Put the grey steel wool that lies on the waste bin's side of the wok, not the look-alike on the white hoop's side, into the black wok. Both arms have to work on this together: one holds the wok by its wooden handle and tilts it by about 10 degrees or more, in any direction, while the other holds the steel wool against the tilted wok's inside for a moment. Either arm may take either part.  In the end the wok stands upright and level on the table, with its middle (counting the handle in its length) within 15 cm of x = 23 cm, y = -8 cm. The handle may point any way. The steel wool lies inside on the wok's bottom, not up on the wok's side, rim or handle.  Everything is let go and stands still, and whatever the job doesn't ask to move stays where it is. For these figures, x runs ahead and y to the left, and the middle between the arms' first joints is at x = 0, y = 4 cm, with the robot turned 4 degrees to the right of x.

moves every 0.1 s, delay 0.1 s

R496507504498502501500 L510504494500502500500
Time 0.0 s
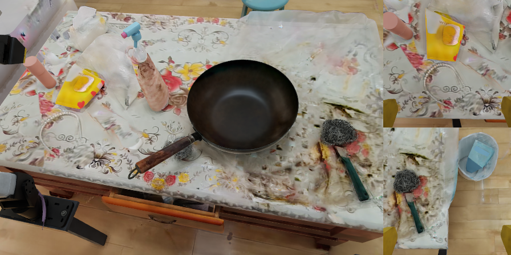C556 R625602324509588547598501480094 L379602375510587548598499482094

R492515509496503502500 L521507489501505500500
R487523513494505503500 L531511482501507500500
R486528516493507504500 L534510478503507500500
R487528517493508504500 L534509479504506500500
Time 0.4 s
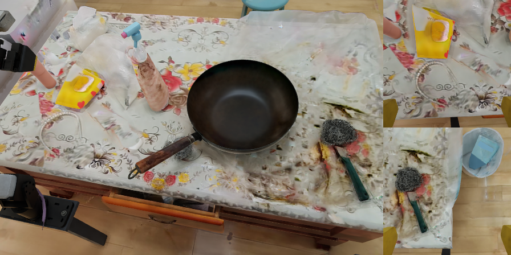C556 R622606326508590543598502479094 L387606371514588546597498475094

R488527517494509503500 L532511480504505499493
R488526517494510502500 L531513482503505499493
R487526517495510502500 L530514482503505499500
R487526517495510502500 L531514482504505499500
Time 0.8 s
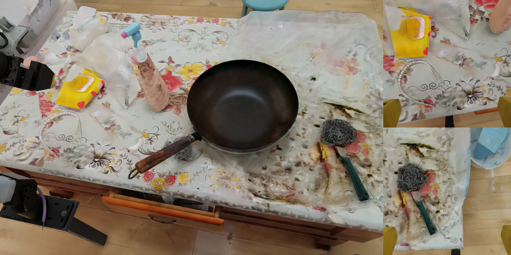C556 R617616331506593536596504473094 L399611363519587545593498463088

R487527516494510502500 L531513482504505498500
R487527516494510502500 L530513483504504498500
R486528515494510502500 L530513483505504497494
R486529514494510502500 L530514483505504497494
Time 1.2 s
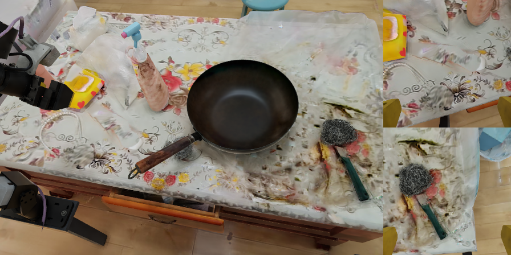C556 R612624337506595529594505466094 L410617355525587543588498453087

R486528513494510501500 L530513483505504497500
R486528514494510501500 L530512483505504497500
R485529513494510501500 L530512483505504496500
R485530512494509501500 L530512483505504496500
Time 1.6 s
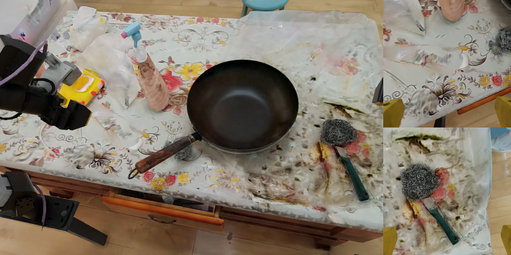C556 R607633341506597523591505458094 L421623347531585542582498443083

R485530511494509501500 L530511482506504495494
R485530511494509501500 L531510482506504495494
R485530511494509501500 L531511482505504495500
R485530511493509500500 L531511482505503495500
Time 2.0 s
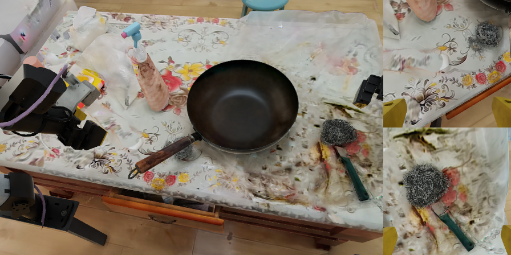C556 R601642346505598517587504451094 L432628338538583541575498434077

R485530510493509500500 L532512481505503495500
R484529511494509500500 L532513480506503495500
R485525512496509501500 L531512481506503495495
R486520512497508501500 L528510484506502495495
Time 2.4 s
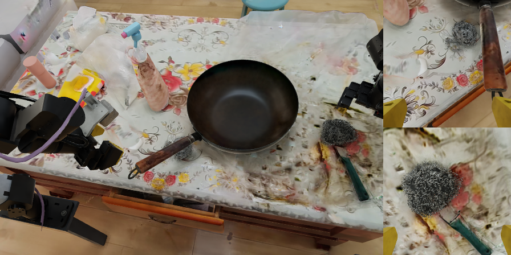C556 R596653349504599509583501445094 L442634329544581539569498427076

R487516512498507501500 L524508488505501496500
R488513511498506501500 L519506491505500496500
R489510508498505501500 L515505494504500497500
R491508506498504501500 L512504495504499497500
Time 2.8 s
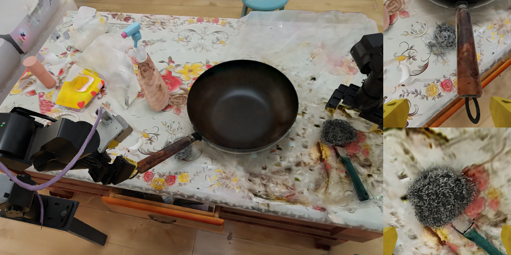C556 R593659352504600507580501440094 L449637323548578539565499424073

R492506504498503501500 L510504497504499498500
R492505503498502501500 L508504497504499499500
R492505503497502501500 L506504498503499499500
R492505502497502501500 L505504498503499499500
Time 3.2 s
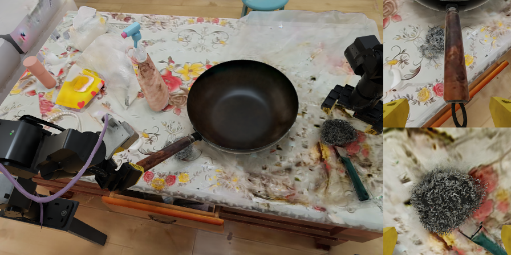C556 R592662354504600507578501437094 L453639321550577540564499423073

R493505502497502501500 L505504498503500499500
R494505500497501501500 L504505498503500500500
R495503501 L502504500503499500500
R495501500 L500502502503499500500
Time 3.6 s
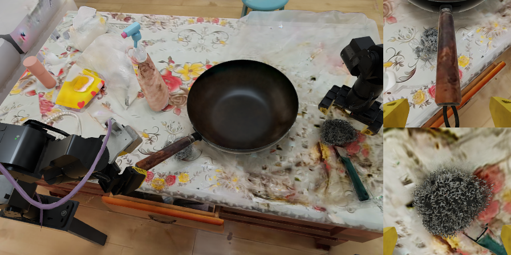C556 R591664355504600506577501436094 L455640319551576540562499422073

R495500500 L499501503503498500500
R496500499 L499501503
R496500499 L498501503
R496500499 L498502502
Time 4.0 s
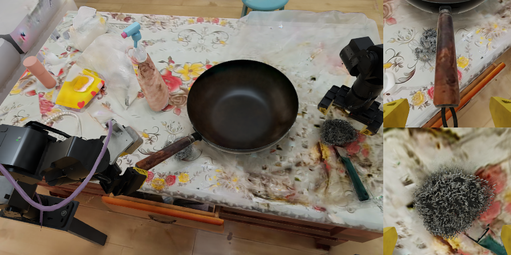C556 R590664355504600506577501436094 L455640319552575540563499422073

R496500499 L498502502
R496500499 L498502502
R497500498 L498502503
R499500496 L498502503
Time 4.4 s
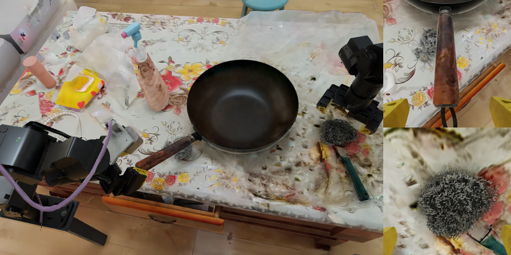C556 R590664356503600506577501436094 L455640319552575541563499422073

R500500496 L498502503
R500500497 L498502503
L498502503
L498502502
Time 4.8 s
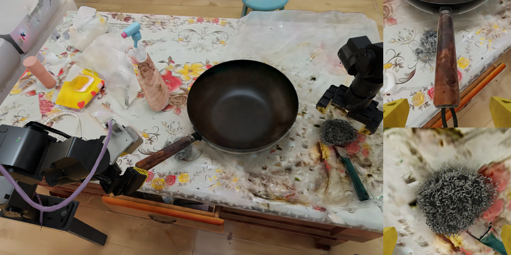C556 R589664355503600505577501436094 L455640319552575541563499422073

L498502501
hold
hold
hold
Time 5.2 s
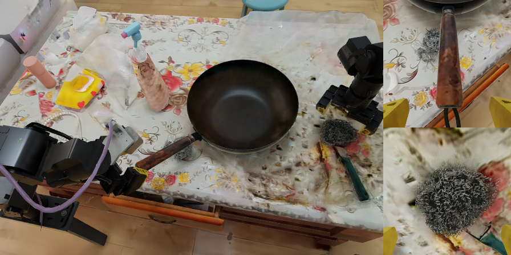C556 R589664355503600504577500436094 L455640320551575543564501423073

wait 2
R501507500 L505507504
R502515500 L511514508
R503525500 L518523513
R503534499 L522527516
R504535499 L523524515
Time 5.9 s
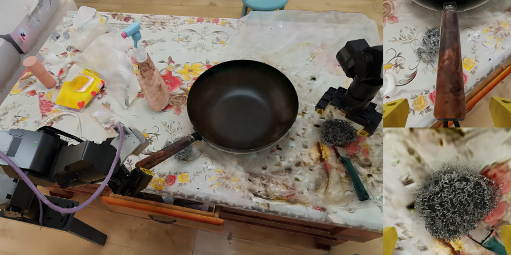C556 R589667355503600504577500436094 L457646322549575544565503424073

R504532502 L524520512498503497500
R503523503 L521511508498504496500
R503518503 L517507505498504497500
R503517501 L512502502499504497500
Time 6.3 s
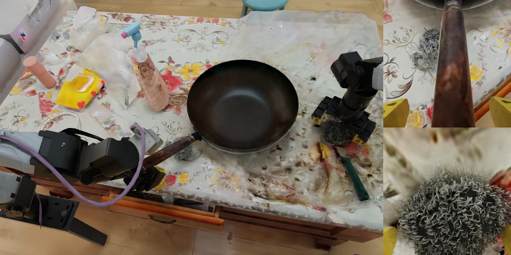C556 R589676355503600503577499436094 L462653327548576544565503424073

R504518498 L508500500499503498500
R504520496 L505500500498502499500
R503520495 L503501500
R503515496500500500460 L502500499498502500460
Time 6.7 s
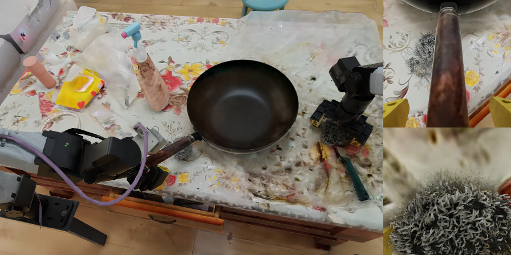C556 R589679355503600504577500436094 L464654327550575544565502424073

R504515495500500499460 L501498498498502500460
R505500496499500499460 L501496499498502500460
R504485498499500499460 L502493499498502501466
R504482499499500499460 L502493499498502501469
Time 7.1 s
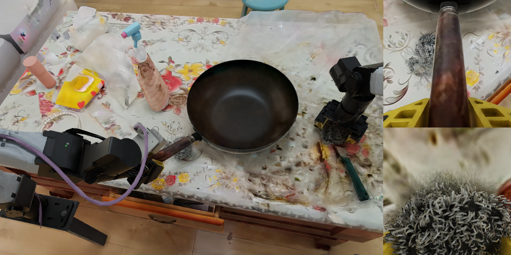C556 R590679355503600504577500436068 L464654327550575544564502424032

R503468501503497500460 L503489500497502502469
R502458501507493501490 L504485501496502503469
R501449500509490502490 L505482501495502503490
R496441503512488502490 L506480502495501504490
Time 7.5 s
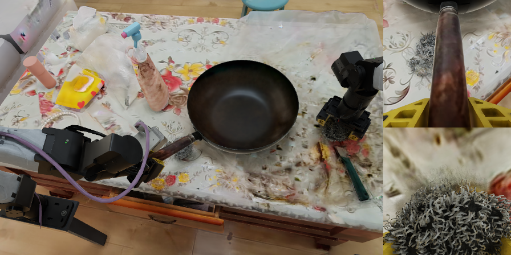C556 R589673355503600505578501438068 L464652327549576543564502423032

R492441505513487503490 L506478502494501504490
R490445505512486502490 L506476503494502504490
R483449506511486502490 L506475504494502504490
R479451507511486502490 L507474504494502505490
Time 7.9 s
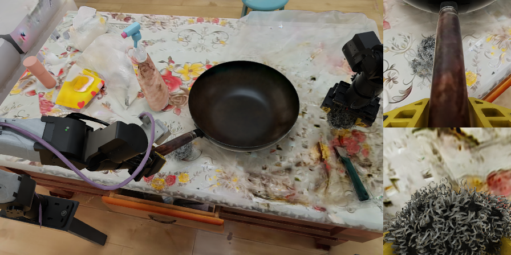C556 R587658357500599516584509447068 L466647328545580540564502423032

R476452507512486503490 L508473504494502505490
R473456508512486503490 L508473505494502505490
R470458511513486503490 L508474506493502504490
R467460513513487503490 L508474506493502504490
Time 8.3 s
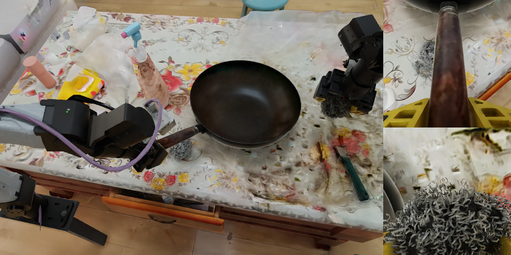C556 R579647359495597523590514459068 L468641329540584536564503423032

R463467515513487503490 L508476506494502504490
R462474517513487503490 L509477506494502504490
R461482518512487503490 L508478506494502504490
R460492522512488503490 L508479506494502503490
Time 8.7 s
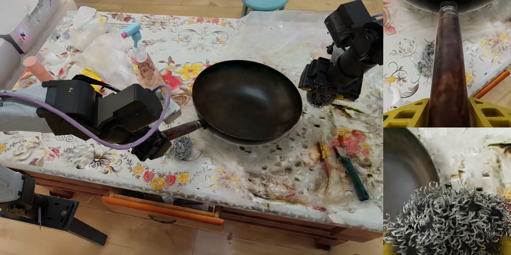C556 R567638363489594532594520473068 L470635331535588532564503423032

R458498525513488503490 L507481506495502503490
R458500526514488503490 L506482506495502502490
R458503528515488504490 L506483505496501501490
R457504529516487505490 L505485505497501500490
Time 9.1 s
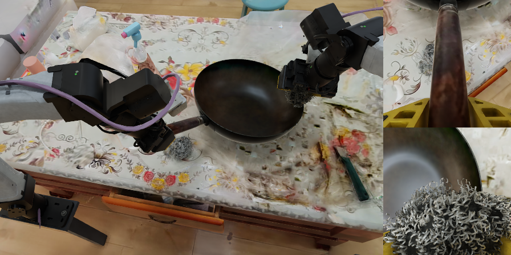C556 R554640367484592537597522486068 L472631332530591529564503423032

R458506530516487505490 L505487504497501499490
R460512528516487505490 L504489504498501499490
R461518525516487505490 L503490503498501498490
R463522523516487504490 L503491503498501498490
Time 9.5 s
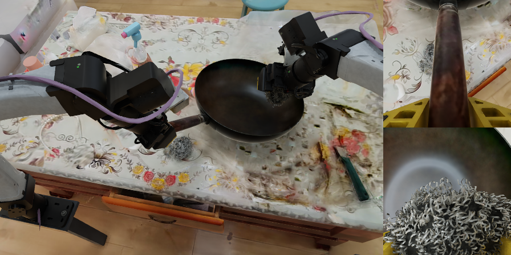C556 R543644373477587544597526500068 L473630333529592527564503423032

R465526521516487504490 L503491503498501497490
R466528520516487505490 L503491503498501497490
R468528519516487506490 L503491503498501497490
R471528518515488506490 L503491503499501497490
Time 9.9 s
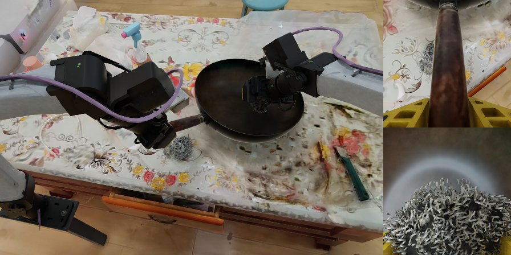C556 R533656376470583548595526514068 L473630333528592527564503423032

R474525515514490505490 L503491503499501497490
R478521513513492505490 L503491503499501497490
R480515511512494505490 L503491503499501497490
R485507510511495504490 L503491503499501497490
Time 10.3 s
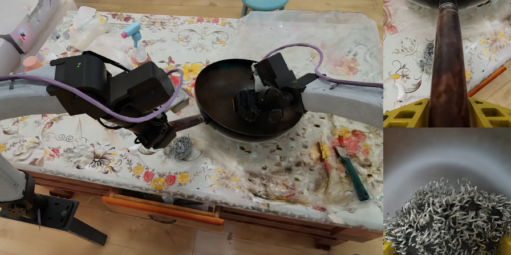C556 R527667377465579550593527523068 L473630333528592527564503423032

R488505509509496504490 L504491503499501497490
R490504508508497503490 L504491502
R492507506506498503490 L504492501
R493509504505498502490 L504493500
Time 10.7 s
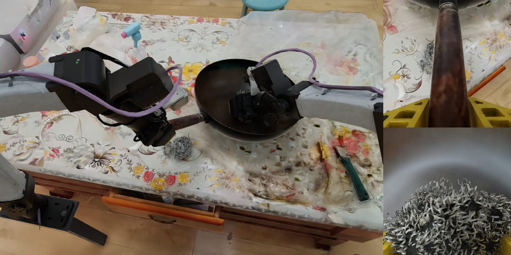C556 R524670379462576553592527527068 L472630334529592526564502423032

R494509502504499502490 L504493500
R495509502504499502490 L504493500
R495511501504499501490 L504493500
R495513500503499501490 L504493500
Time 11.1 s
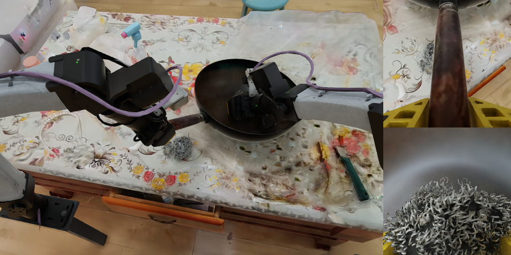C556 R523671379461575554592528528068 L472629334529592526563502423032

R496513499 L504493499
R497513498 L505494499
R498513497 L504494499
R498513497 L504494499
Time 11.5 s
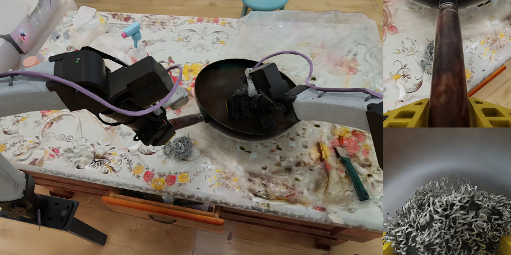C556 R522671380460573555592528528068 L472629334528592526563502423032

R498513497 L504494499
R498513497 L504494499
R498513497 L504494499
R498513496 L504494499
R499513496 L504494499
R500513495 L504494500
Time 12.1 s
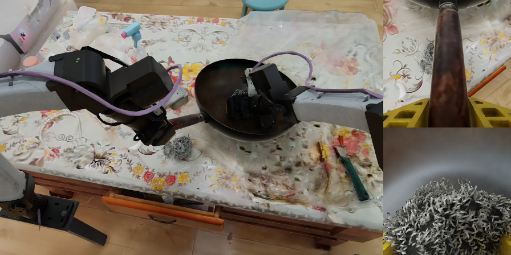C556 R522671381460572557591529529068 L472629334528592526563502423032

R500513495 L504495500
R501514494498499498490 L504495500
R501514494498499498490 L504495500
R501513494498499498490 L504495500
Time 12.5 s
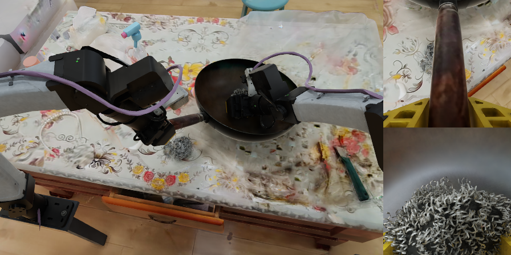C556 R522671381460571557591529529068 L472629334528592526563502423032

R501513494498499498490 L504495500
R501514494497499498490 L504495500
R501514494497499498490 L503495501
R501514493497498497490 L502498500501500497490
R501514493496498496490 L500501498502500496490
R501515491495497493490 L497508496503500494490
R501516490494497491490 L493516493505500492490
R502516488492496488490 L491523490507500490490
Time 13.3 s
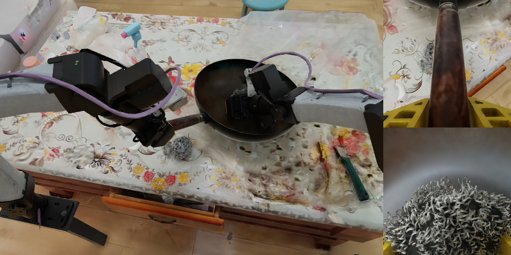C556 R522671381460572557592527529068 L472631334530592526563502423032

R503516486491496486490 L490526489508500489490
R504515484490496485490 L489529489509500488490
R506514483489496483490 L489530489510500488490
R507513483489497483490 L491531490510500488490
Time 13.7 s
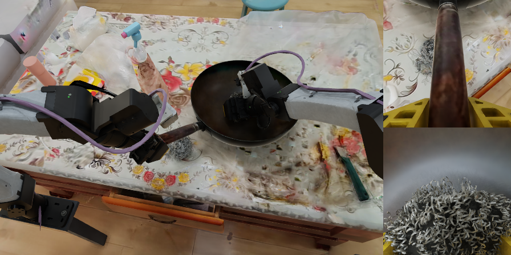C556 R521674380466578552593520531068 L467640330538587532563501423032

R509511484490498483490 L492531492510499488490
R511509485491499484490 L494528494509499488490
R512507487492499485490 L495525496509499489490
R512506490493499487490 L497519498507500491490
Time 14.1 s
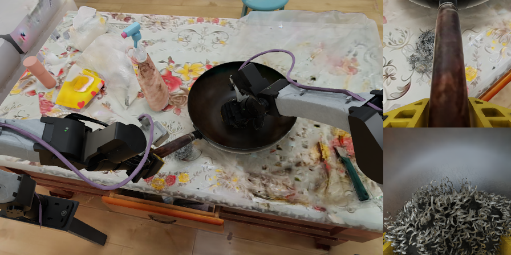C556 R520676377475585546594510532067 L464651327546580538563501423032

R512506491493500489490 L499515499506500492490
R512507492494500492527 L500509500505500494540
R513507492495501494527 L501506500504499495540
R512506493496501495523 L499508501503499498532
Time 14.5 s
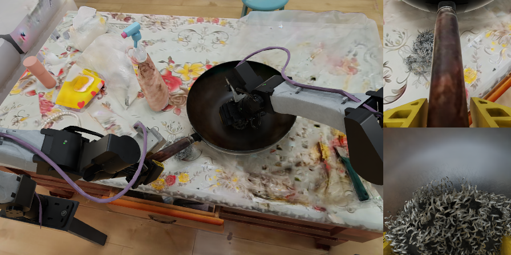C556 R520676376480588543594506533081 L465652326553574541563498422053

R513506495496501495500 L487518502502499505500
R513506496496501495500 L482524502502499509500
R513506496496501496500 L479526502502499510500
R513506496496501496500 L478527502502499511500
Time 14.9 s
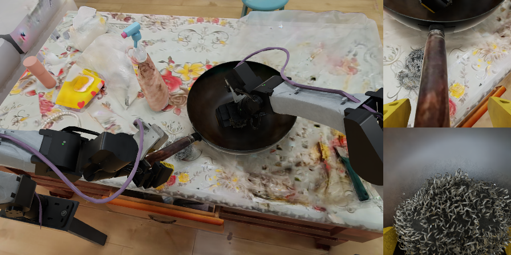C556 R519676375480588543594505534093 L469649326559569541562493422070

R514493494496501496500 L473521498502499511500
R514480492496501496500 L468515494502499512500
R515465489496502496500 L463509490502499512500
R515451488497502497500 L460509489501498513500
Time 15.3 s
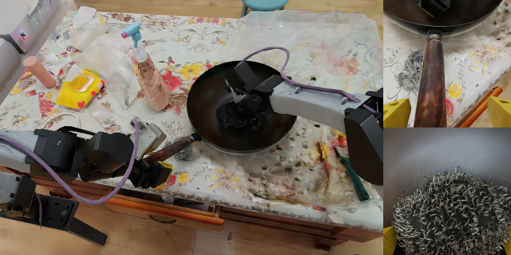C556 R520676374481589541594504534093 L468645324561567541561492421070

R513438489 L459510490501497514500
R509425493503501501500 L459509492501497515500
R506419497505501503500 L460510493502497515500
R506424496505501503500 L461513495502497515500
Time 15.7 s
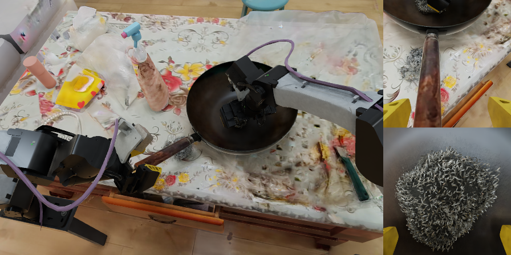C556 R523668370485592535594502534093 L464638320563567540561490421070

R507435496504502502500 L463517497503497516500
R508446494503502501500 L466520499503497516500
R508453495503502501500 L469521500503497515500
R508455496504502502500 L471521501503497515500
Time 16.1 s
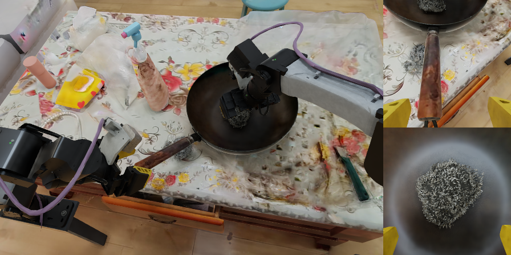C556 R523657369485592536594502534093 L460634317562568540561491421070

R507454498505502502500 L473521502503497514500
R506452500506502503500 L474521503504497514500
R505452501506502503500 L475522503504497513500
R506454500506502503500 L475522503504498513500
